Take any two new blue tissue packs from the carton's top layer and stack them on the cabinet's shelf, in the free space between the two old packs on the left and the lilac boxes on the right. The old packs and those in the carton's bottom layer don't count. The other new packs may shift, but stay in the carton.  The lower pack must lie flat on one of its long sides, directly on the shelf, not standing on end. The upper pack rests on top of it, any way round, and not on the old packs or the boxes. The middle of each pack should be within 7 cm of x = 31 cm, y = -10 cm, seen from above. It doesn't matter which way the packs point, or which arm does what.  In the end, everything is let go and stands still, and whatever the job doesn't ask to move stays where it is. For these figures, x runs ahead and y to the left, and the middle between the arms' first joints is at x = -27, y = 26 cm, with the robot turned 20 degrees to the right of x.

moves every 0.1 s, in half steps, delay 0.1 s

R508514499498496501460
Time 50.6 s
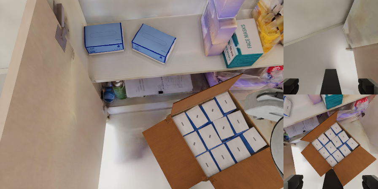C573 R572613269498600500597502475078e545527157 L385613314499600499597501474078e357528203

R515528501494492502460
R536566501486480502465
R556602503478472503487
R579644504470462504505
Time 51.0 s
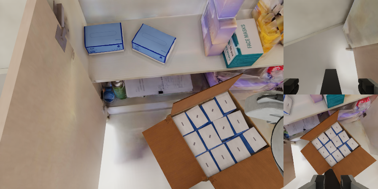C573 R573616269497600499598503480022e546526160 L385613314499600499597501474078e357528203

R593670508463458503500
R600684510459454505500
R603686513458452505500
R606684516458452505500
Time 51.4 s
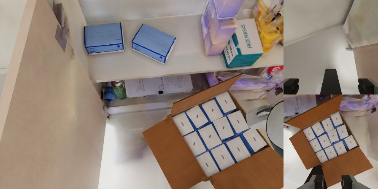C573 R586640268497598482600504504023e554522185 L385613314499600499597501474078e357528203

R607682518458450505500
R607682518457450503500
R606682516459450503500
R602680516461452504500
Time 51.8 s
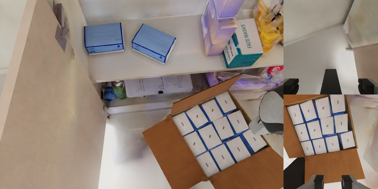C573 R598662268501594465597508524023e563525214 L385613314499600499597501474078e357528203

R594680512466456505500
R578674506472466503500
R562668503478474503500
R542660499485482500500
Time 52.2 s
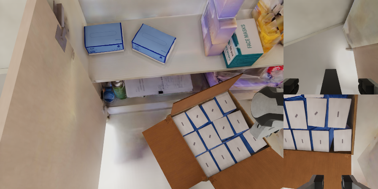C573 R609686269507587452590515541023e573541239 L385613314499600499597501474078e357528203

R528652495492488501500
R521638493496492499500
R517628493497494499500
R517606493
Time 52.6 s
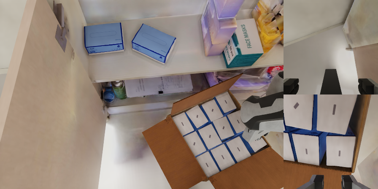C573 R612709268509585449588518545023e578558253 L385613314499600499597501474078e357528203

R515588495
R514566498
R513550500
R511536501
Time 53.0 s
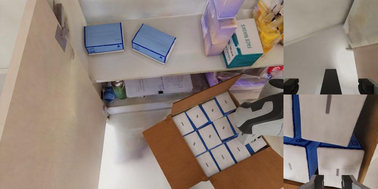C573 R612719267509585448587519546023e580567258 L385613314499600499597501474078e357528203

R508528499
R508520499
R506520498
R506520498
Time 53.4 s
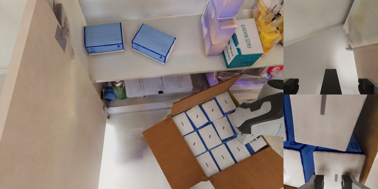C573 R613720267509585448587518546023e580569258 L385613314499600499597501474078e357528203

R506520498
R506520498
R506518498
R503516497
R501514497
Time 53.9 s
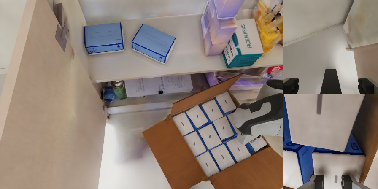C573 R614721267510585448587517546023e580569259 L385613314499600499597501474078e357528203

R501514496
R501514496
R501514496
R501514496
R501514496
R501514496
R501514496
R501514496
R501514496
R494512494500500500518
R489508493500500500518
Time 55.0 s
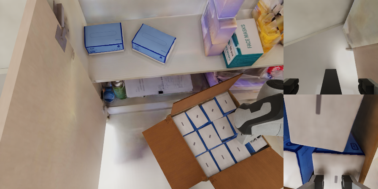C573 R613721267510585448587517546030e580569259 L385613314499600499597501474078e357528203

R485506492500500500512
R492506494
R492506494501498497500
R492508494506498492500
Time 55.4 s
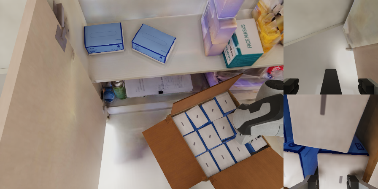C573 R613721267510585448588517545037e580569259 L385613314499600499597501474078e357528203

R491510492508498487500
R491514492514496477500
R491514492517494469500
R491514492519492462500
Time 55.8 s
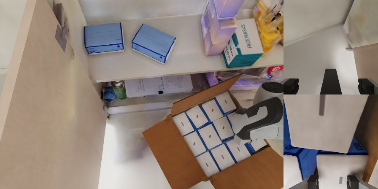C573 R612722267516586452589509546038e576570260 L385613314499600499597501474078e357528203

R492514494520492458500
R496516493519494456500
R500518494519494456500
R504520494515496468500
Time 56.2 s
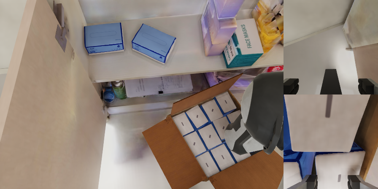C573 R611721267534586462587487547040e561572264 L385613314499600499597501474078e357528203

R506524494508496480500
R508526491503498491500
R508526491
R507526489
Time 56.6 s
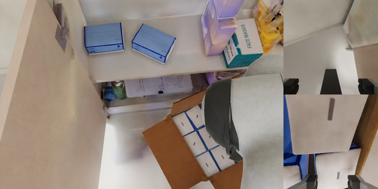C573 R611720268544583466584476549040e549576266 L385613314499600499597501474078e357528203

R505526490
R505528490
R505528490
R503528491
R503528491
R503528491
R503528491
R503528491
R503510495
R501494497
R501492497
R497490497
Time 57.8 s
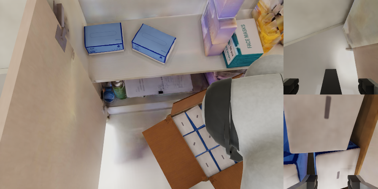C573 R612720267544583466584475549040e549576266 L385613314499600499597501474078e357528203

R492492494
R487492492
R487492492
R487494492
R487494494
R490492495
R490492495
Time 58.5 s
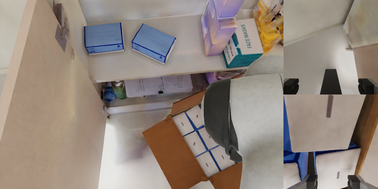C573 R611720267544583466584475549040e549576266 L385613314499600499597501474078e357528203

R490492495
R490492495
R490492495
R490492495
R490492495
R490492495
R490492495
R490492495
R490492495
R490492495
R492486494
R492480494
R489480493
R487480492
R485484492
R485486492
R487486492
R487486492
R489486491
R489486493
R489486493
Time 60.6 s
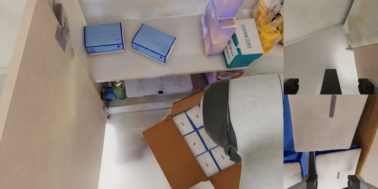C573 R611720267544583467584475549040e548576266 L385613314499600499597501474078e357528203

R489486493
R492486494
R494488496
R497488499
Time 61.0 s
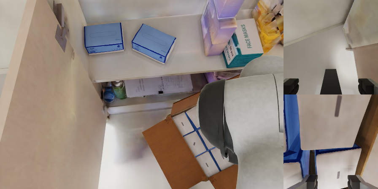C573 R610720266545583467584474549040e547575266 L385613314499600499597501474078e357528203

R502490499
R503492501
R503496503
R503498503
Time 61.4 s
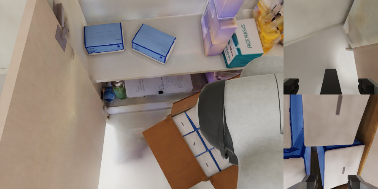C573 R609718266545583467584474548040e546574266 L385613314499600499597501474078e357528203

hold
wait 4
R507500502
R512500505
R510504505
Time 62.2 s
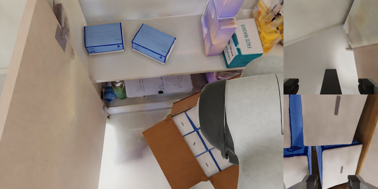C573 R609718266545583467584474548040e546574265 L385613314499600499597501474078e357528203

R509508503
R506514504
R506520504
R504526505
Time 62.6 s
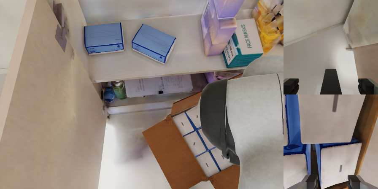C573 R610718265544583466584475548040e547574266 L385613314499600499597501474078e357528203

R504532505
R503534503
R506538504
R508542504
R508540506
R508538504
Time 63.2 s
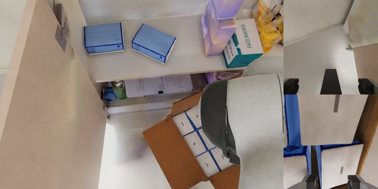C573 R610719265544583466584475548040e547574266 L385613314499600499597501474078e357528203

R506536504
R505534503
R505534503
R505534503
R503532501
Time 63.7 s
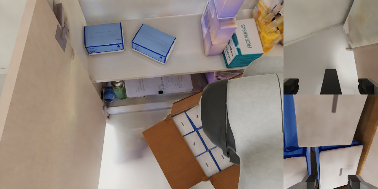C573 R611719266544583466584475548040e547575266 L385613314499600499597501474078e357528203

R500532500
R499530498
R497530497
R497530497
R497530497
R497530497
R497530497
R497530497
R497530497
R497530497
R496526495495500510500
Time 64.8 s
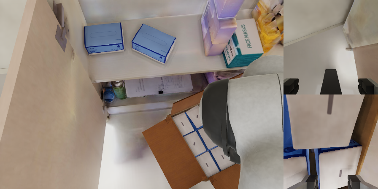C573 R611720266544583467584474548040e549576266 L385613314499600499597501474078e357528203

R494520496488502521500
R494520496483504533500
R499512498481506540500
R501500502482506542500
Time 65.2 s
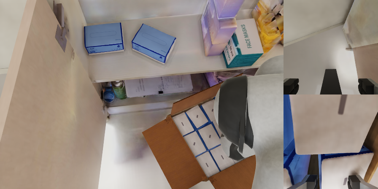C573 R611723266538584461585485550040e556575266 L385613314499600499597501474078e357528203

R496502499482506542500
R498502501483506539500
R501502502482506535500
R503504503487504525500
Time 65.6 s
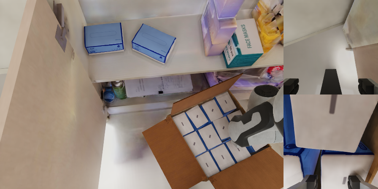C573 R611721266520586453587507548040e574569261 L385613314499600499597501474078e357528203

R505508503494504514500
R503510503498502507500
R503510501
R503510501
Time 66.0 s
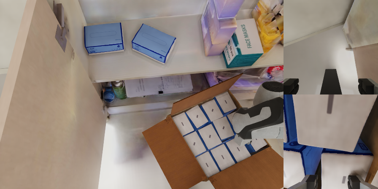C573 R612721266513585449587515547040e580569258 L385613314499600499597501474078e357528203

R503510501
R503510501
R503510501
R503510501
R503510501
R503510501
R503510501
R503510501
R503510501
R503510501
R503512501503502495500
R500516500508500487500
R500518500514500477500
R500522500517498469500
R499520498519494462500
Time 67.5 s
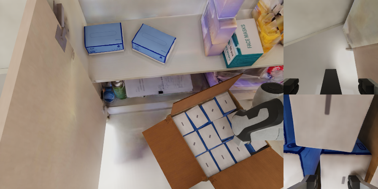C573 R612721267516586452588509546040e577569260 L385613314499600499597501474078e357528203

R499518498520494458500
R499514498521492455500
R501512497521492455500
R501510497515494468500
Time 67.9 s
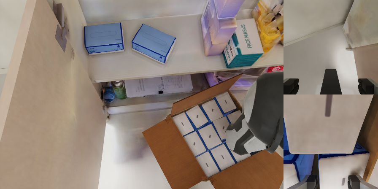C573 R611723267536586463587484547040e561574265 L385613314499600499597501474078e357528203

R503508497508496479500
R505508496505498490500
R507506496504500494500
R507506496
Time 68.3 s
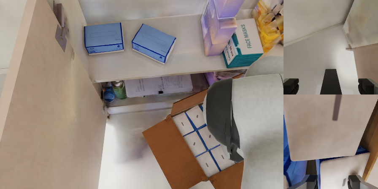C573 R611723267544583466584476549040e550578267 L385613314499600499597501474078e357528203

R506506494
R506504494
R504504494
R504504494
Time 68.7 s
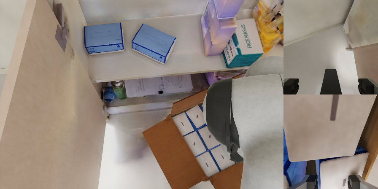C573 R611723267543584467584476548040e550578267 L385613314499600499597501474078e357528203

R504504494
R504504494
R504504494
R504504494
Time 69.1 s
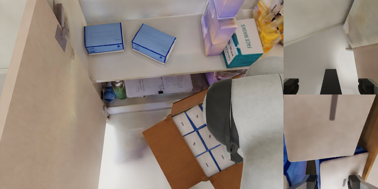C573 R612723267544584467584475548040e550578267 L385613314499600499597501474078e357528203

R504504494
R504504494
R504504494
R508494498
R511482501
R511472501
R509460503
R509464501
R509468501
R509468501
R509468501
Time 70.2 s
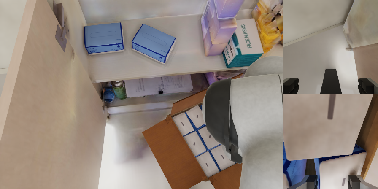C573 R612723267544584467584475549040e550578267 L385613314499600499597501474078e357528203

R509468501
R509468501
R507468502
R507470502
R507474502
R505480503
R505486503
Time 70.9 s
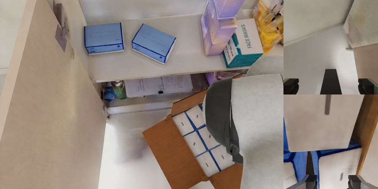C573 R612720267544583467584475549041e549576266 L385613314499600499597501474078e357528203

R503496503
R503504503
R503506503
R501508504
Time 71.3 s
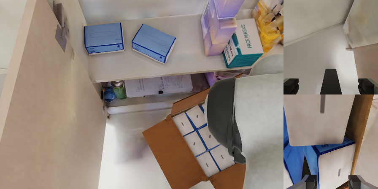C573 R613718267544583467584474548041e549574266 L385613314499600499597501474078e357528203

R501508504
R501508504
R501508504
R501508504
R501508504
R501508502
R501508502
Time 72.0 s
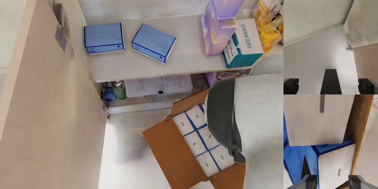C573 R613718267545583467584474548041e549574266 L385613314499600499597501474078e357528203

R501508502
R501514504499500503524
R501520504497500505524
R493520498498502507512
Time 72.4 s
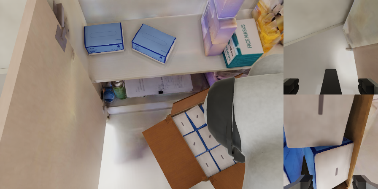C573 R613718268545583467583474549060e550574266 L385613314499600499597501474078e357528203

R481520485498502507500
R473520481498504507500
R470518480498502507500
R468516479497504509500
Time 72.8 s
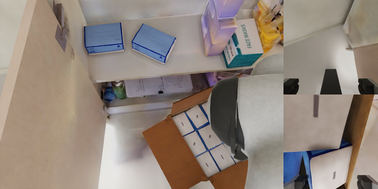C573 R614720268544583466583475549065e551575266 L385613314499600499597501474078e357528203

R465514478495504512500
R466510479495504512500
R471508482495504512500
R474504483495504512500
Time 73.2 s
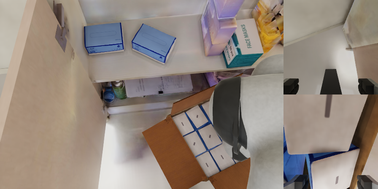C573 R612721267543583465584478550065e552576266 L385613314499600499597501474078e357528203

R474502483497504511500
R472500484499504511500
R472498484499504509500
R472496486498504507500
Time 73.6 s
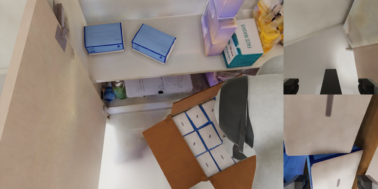C573 R612722267541584464584480550065e555575266 L385613314499600499597501474078e357528203

R475494487500504506500
R479494488
R484496490
R492498494
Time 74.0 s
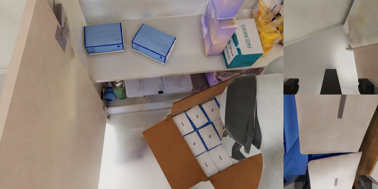C573 R609722266538585463586483549065e556574266 L385613314499600499597501474078e357528203

R496500495
R497500497
R497500497
hold
hold
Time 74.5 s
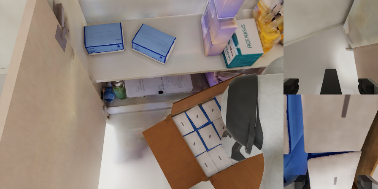C573 R609722266538585463586483549065e556573265 L385613314499600499597501474078e357528203

hold
hold
R502504499492500507500
R504508501483502514500
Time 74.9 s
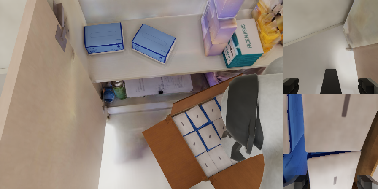C573 R609722265537585463586483548065e557573265 L385613314499600499597501474078e357528203

R504508501476504516500
R506510504474504517500
R506510504475504514500
R506510504478502511500
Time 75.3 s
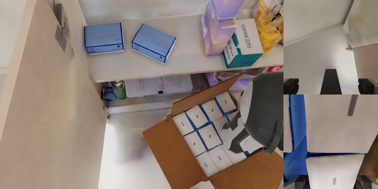C573 R608722265530584454587495548065e563572264 L385613314499600499597501474078e357528203

R504512505483502507500
R503514503487500506500
R506512504492500502500
R506512504
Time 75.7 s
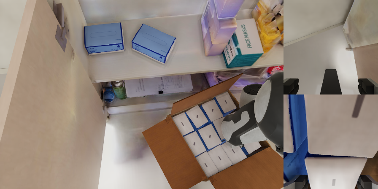C573 R608722265526582448588503548065e568571263 L385613314499600499597501474078e357528203

R508512504
R508512504
R508512504
R508512504
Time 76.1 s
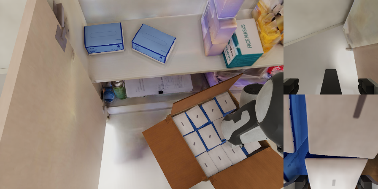C573 R608722265525581448588504548065e568572263 L385613314499600499597501474078e357528203

R508512504
R506512504
R506512504
R506510504
